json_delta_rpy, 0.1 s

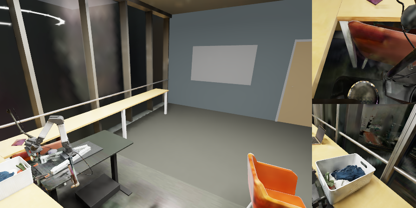R 255 -223 89, 11 -79 -61, -99 -14 0, 74. Camera 598 1672 1090, -74 -60 -30, -63 78 0

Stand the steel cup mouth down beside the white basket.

{"arm": {"position": {"x": -0.1, "y": -1.0, "z": -1.7}, "rotation": {"roll": 0.2, "pitch": 0.0, "yaw": 0.1}}}
